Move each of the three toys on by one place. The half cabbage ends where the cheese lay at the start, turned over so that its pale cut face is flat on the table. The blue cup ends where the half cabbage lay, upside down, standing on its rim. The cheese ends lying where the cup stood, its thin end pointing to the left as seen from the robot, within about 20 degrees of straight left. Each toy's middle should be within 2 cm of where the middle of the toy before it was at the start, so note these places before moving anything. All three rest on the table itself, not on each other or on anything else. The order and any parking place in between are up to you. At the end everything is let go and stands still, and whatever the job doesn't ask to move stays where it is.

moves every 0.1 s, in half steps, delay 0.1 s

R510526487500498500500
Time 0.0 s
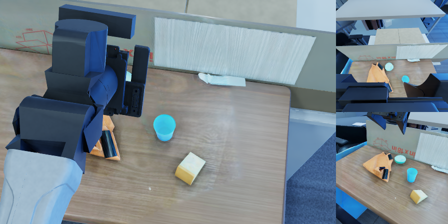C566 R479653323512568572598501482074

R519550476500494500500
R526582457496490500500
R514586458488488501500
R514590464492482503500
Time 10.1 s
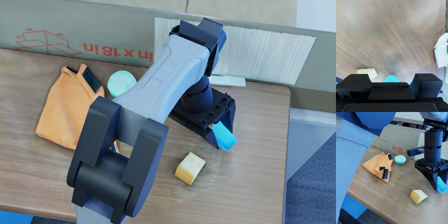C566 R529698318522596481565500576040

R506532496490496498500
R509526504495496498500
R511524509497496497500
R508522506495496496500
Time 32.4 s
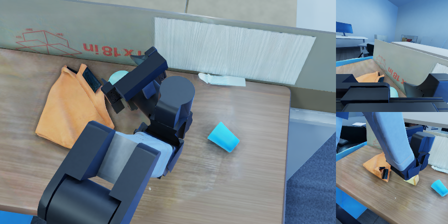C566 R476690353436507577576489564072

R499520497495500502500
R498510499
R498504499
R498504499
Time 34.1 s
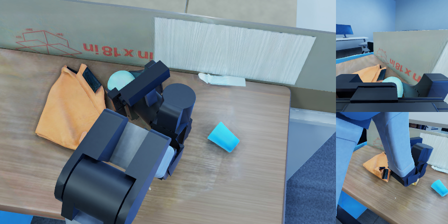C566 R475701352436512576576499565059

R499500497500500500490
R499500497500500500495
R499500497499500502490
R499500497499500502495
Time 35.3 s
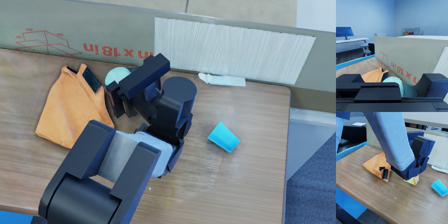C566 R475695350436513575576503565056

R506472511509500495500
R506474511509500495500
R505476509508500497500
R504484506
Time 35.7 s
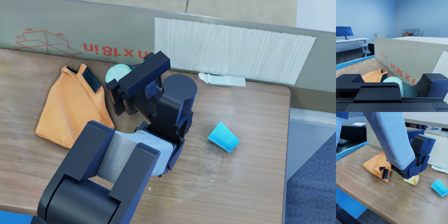C566 R475693351436512576576501565056

R501494503
hold
hold
hold
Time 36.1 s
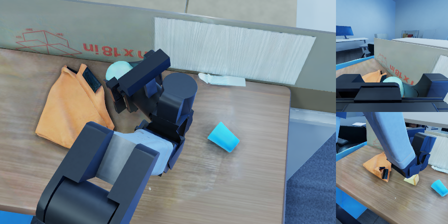C566 R475692352436512576576499565056

hold
hold
R505492489489508510500
R512482479480516520500
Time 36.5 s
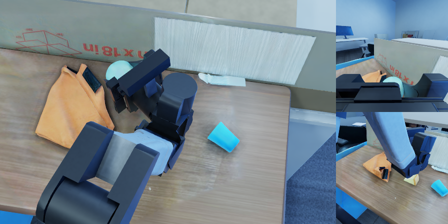C566 R475692352436511576576499565056

R518478473470524528500
R522488470463530534500
R529502469460532537500
R531506470459532539500
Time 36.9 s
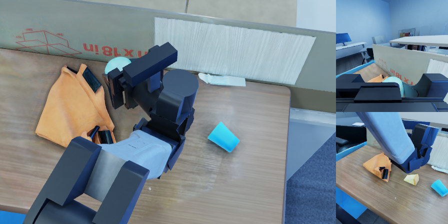C566 R476685350440512579580514558056

R530504472459532539500
R529500474461532538500
R529500474461534538500
R531502474461534538500
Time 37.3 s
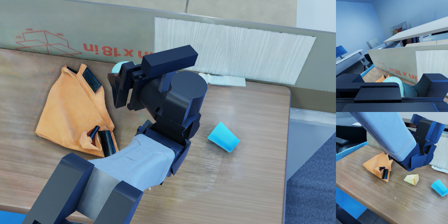C566 R480682346449517584582538543056

R531508474460534537500
R533512475461532538500
R534510478464532537500
R537504481465534535500
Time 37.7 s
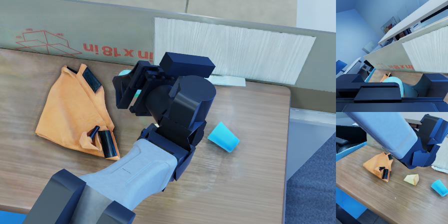C566 R482682341456526586577560521056

R536500483466534533500
R538496484468532532500
R538498484468532532500
R537502481466532531500
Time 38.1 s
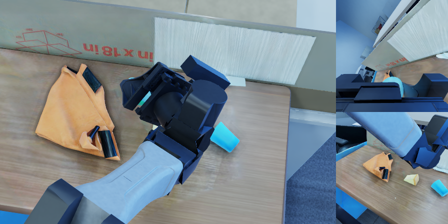C566 R486682337463536586564576495056

R537504481466532533500
R537504481466532531500
R537506481466532531500
R535508481466532531500
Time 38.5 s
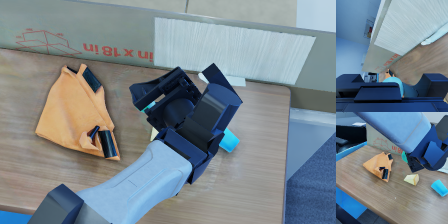C566 R489683333467546582547583472056

R535508481466532531500
R535510481464532532500
R536512479464532532500
R536516479464532532500
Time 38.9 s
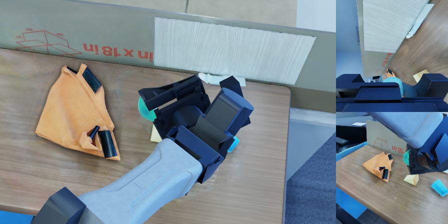C566 R491682330469554578530584454056

R534522478461532533500
R532526477460532535500
R533530475460532535500
R535532476460532535500
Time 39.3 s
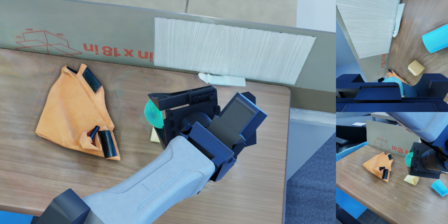C566 R495681326470563571506576435056

R533532475459532534500
R533532475459530534500
R531530474460530535500
R532532473460530535500
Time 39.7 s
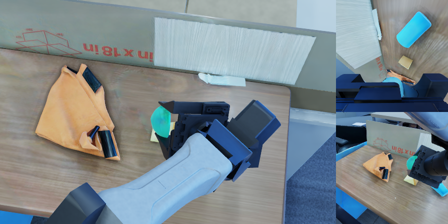C566 R498682322467570564486563424056

R530532472460530535500
R530532472460530535500
R530530472459530534500
R528530471458530536500
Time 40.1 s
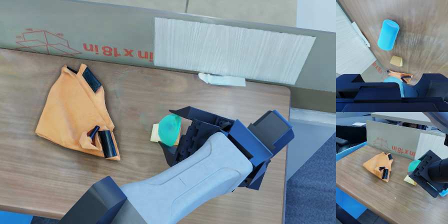C566 R501683318462575554463541417056

R525534469458530536500
R521540468458528536500
R511550470458528536500
R503558473458526536500
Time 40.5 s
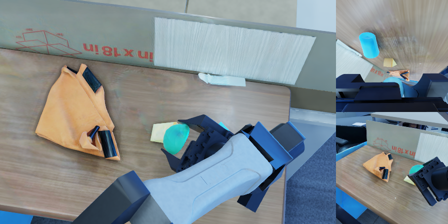C566 R503684314456577547448521417056

R500548480468520527500
R502538486477514518500
R501528487484508511500
R500526485487506510500
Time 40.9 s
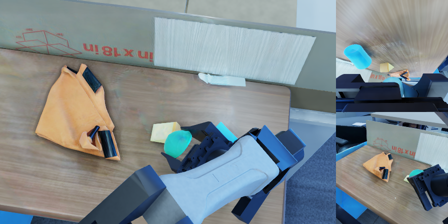C566 R504687313452577542440506421056

R500526485490504509500
R499526487490504509500
R500542480489502510500
R499552478489502510500
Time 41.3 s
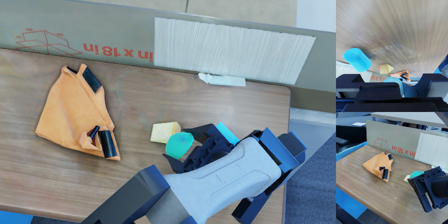C566 R504689313452577541438504421056

R497552477491502509500
R496544479494500508500
R498536484498498505500
R497528488
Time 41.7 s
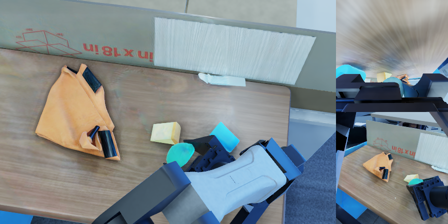C566 R505696310448576538436495423056

R498524490
R500520491
R504522491503496497500
R506522492504496495500
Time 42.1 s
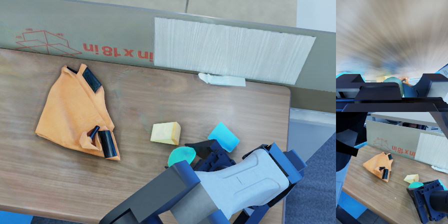C566 R506698309448576538436495423056

R504514495505494494500
R502510496505494494500
R500508496504494495500
R497508497503494497500
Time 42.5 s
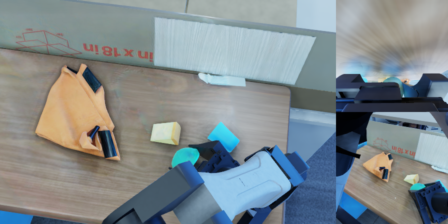C566 R507700309450577539436498423056

R495506496503494499518
R495506496503496499518
R495506496503496499510
R495506496
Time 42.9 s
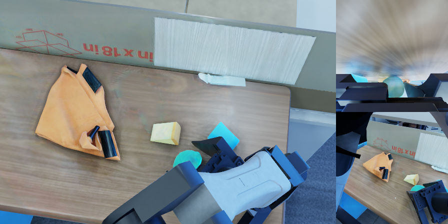C566 R507700309450577539437498423075

R495506496
R495506496
R497504497
hold
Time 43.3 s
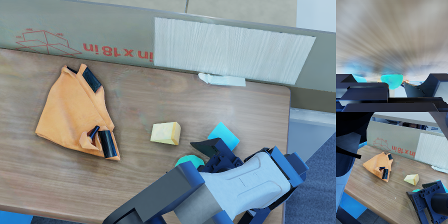C566 R507700309450577539438499422073

hold
hold
hold
R509452509504500491500
R521404516507500484500
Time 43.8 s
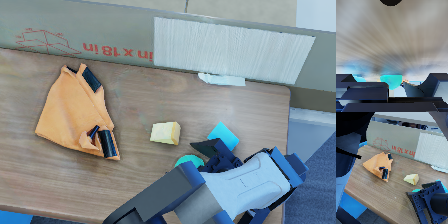C566 R507700309449577539438499421073

R535392524504500482500
R554394537503502477500
R566438543500504480500
R566474543496504485500
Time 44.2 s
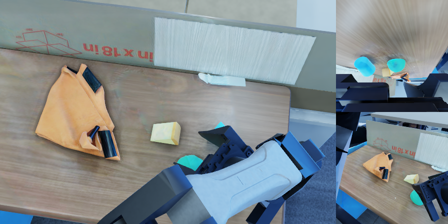C566 R513687312454579540438503422073

R563498541493504490500
R549510533491504496500
R540504529491502496500
R534498528494502495500
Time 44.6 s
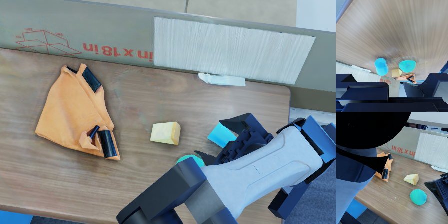C566 R521689316456581539437503422073

R528494526496502494500
R522494525495502496500
R516494523
R516494523
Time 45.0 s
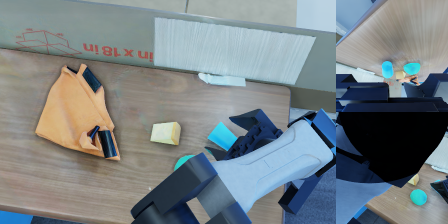C566 R526690318458583537437503423073

R512494518
R511496516495502496500
R510500513491504496500
R508500512491504496500
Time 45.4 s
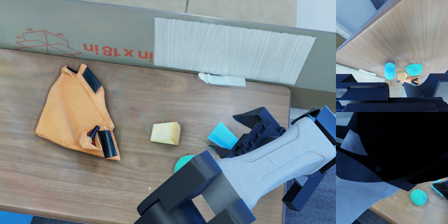C566 R527690319458583536437502423073

R505496513493502497500
R503492512
R503490512
R503490512
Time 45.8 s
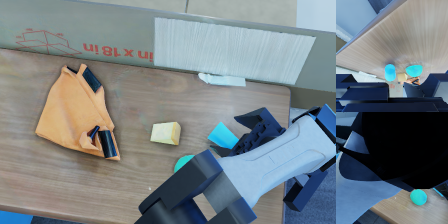C566 R528691319459584534436500423073

R502490514
R501492512
R499496506
hold
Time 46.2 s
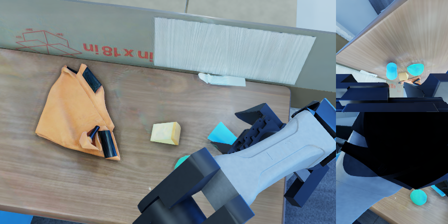C566 R528690321460585534436501423073

hold
hold
R496528498499500502500
R493554497498500504500
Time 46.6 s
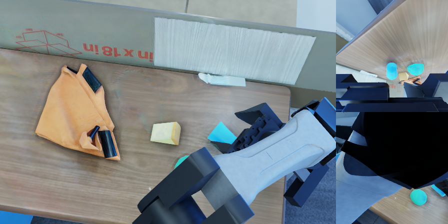C566 R528690321460585534436500423073

R492568494498500505500
R484570491496498509500
R488550492498498505500
R493532497501498503500
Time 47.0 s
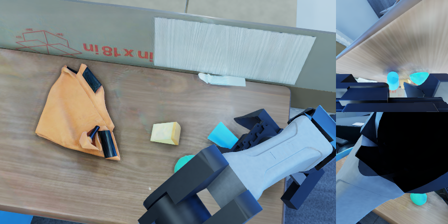C566 R529700321460585533436500424073

R493518497
R489516495
R488514492
R488514492
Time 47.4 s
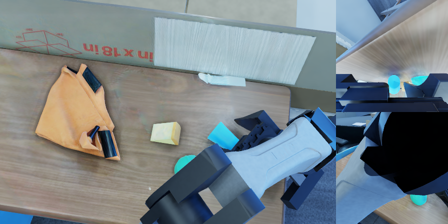C566 R530700321461585534436501424073

R488512492498498504495
R488512492498500504495
R489510495499500502490
R493504497502500501490
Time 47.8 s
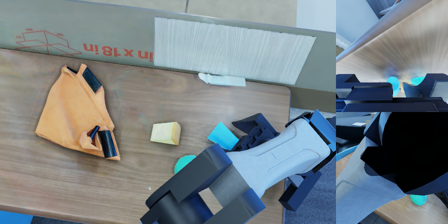C566 R528702321459585533436499424064

R498498499502500501490
R501494503503500499490
R501492503503500499490
R501492503503500499490
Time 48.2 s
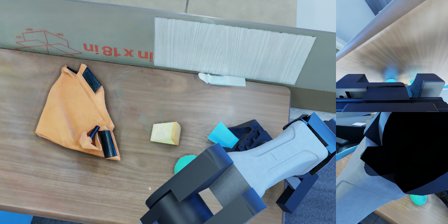C566 R528703320459585533436499424046

R501492503503500499490
R502494501503500499490
R502494501501500498495
R502494501501500498490
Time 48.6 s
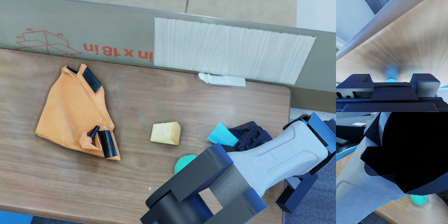C566 R528703320459585533436499424035

R502494501501500498495
R502494501501500498495
R502458501501500498495
R500422500501500498505
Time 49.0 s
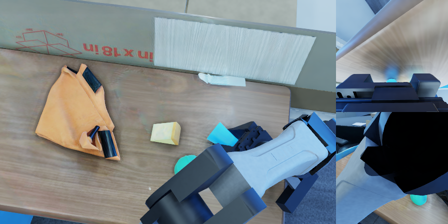C566 R527703320458585533436498424035

R507426503502500495500
R519442511508500488500
R516468509507500490500
R507484503
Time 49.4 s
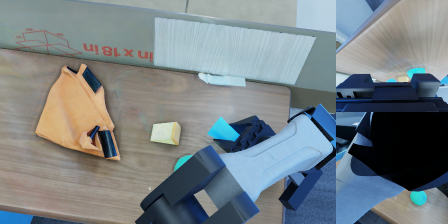C566 R527695320458585533436498424035

R505486502
R505486502
R507486503
R505486502
R505488502
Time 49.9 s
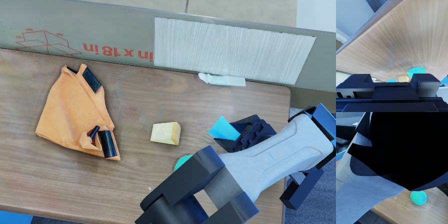C566 R528694321459585534436499424035

R504492502
hold
hold
hold
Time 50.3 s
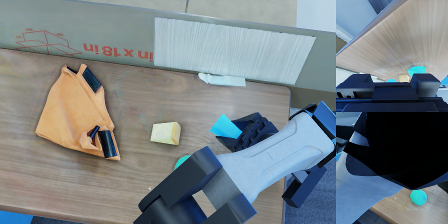C566 R528693321460585534436501424035

hold
R474486504496492485500
R449470510493484471500
R434468516489480460500
R436480522485480456500
R447504516479486458500
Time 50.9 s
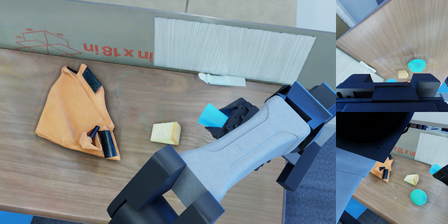C566 R520684325475591532447515416035

R454520510475490458500
R456522506473492457500
R458518505474494456500
R460524506476494455500
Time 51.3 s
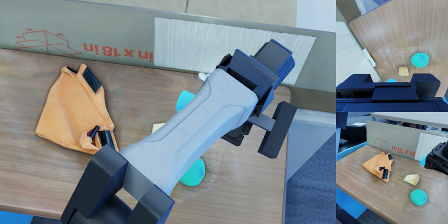C566 R512682330492596525459520411035

R464530506476496455500
R464538506476496455500
R466540507475496452500
R470546509475494452500
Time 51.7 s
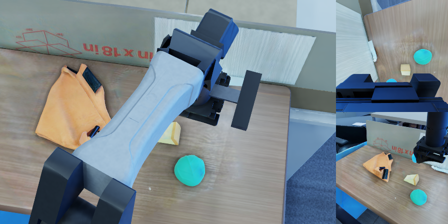C566 R503683334513597519473522406035

R473550508476494450500
R475546511480494447500
R476544515480494447500
R476542520482494446500
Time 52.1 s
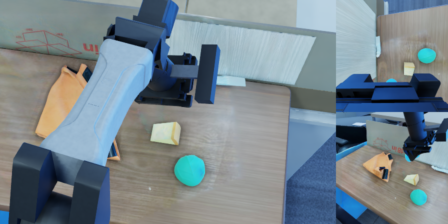C566 R495685339535592516488521403035

R478544525484496447500
R477548527483496444500
R476548529483494444500
R475540532488494444500
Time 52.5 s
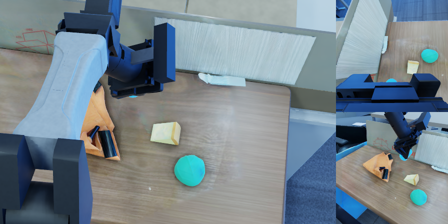C566 R487688343556582514501516401035

R475534532488492444500
R475532526488492442500
R474534524488492442500
R486538507484492443500
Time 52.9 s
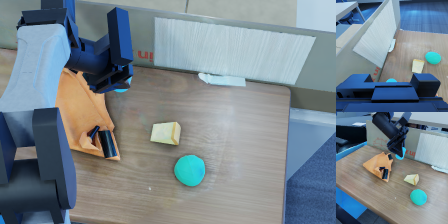C566 R480691348574566516514509401035

R498542495484490443500
R513544490488496458500
R520546489492500473500
R521554487493502482500
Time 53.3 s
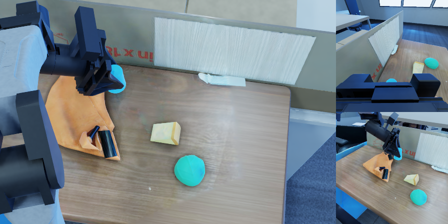C566 R477693349586549518520500402035

R516558483490504487500
R513552486491504490500
R510546493496502494500
R508542497498502495500
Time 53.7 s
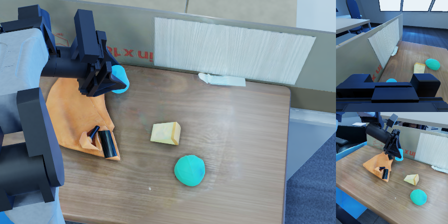C566 R478694350587545518520501402035

R509540491494502495500
R508540486492502494500
R508540486492502494500
R508540486492502494500
R508540486492502494500
R508540486492502494500
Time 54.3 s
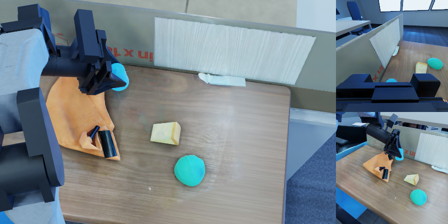C566 R478694351587545519520504402035

R508542486491502496500
R507536490493502497500
R502520495496502498527
R500508500501502498527
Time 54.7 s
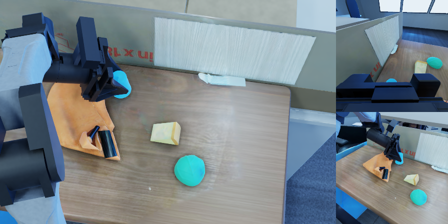C566 R479699349588544517520499402040

R502504501503502499517
R502504501
R503504499
R501504498
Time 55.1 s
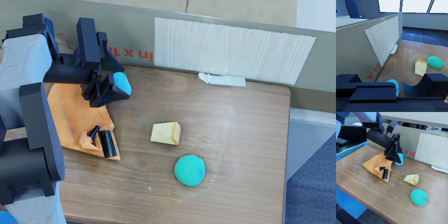C566 R479700349589543517519500402062

R501504498
R501504498
R501504498
hold
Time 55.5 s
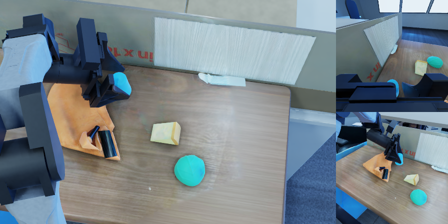C566 R479700349589543517519500402062

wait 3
R498470504507498503500
R499440508515498505500
R499414508507496503511
R498388510497494501511
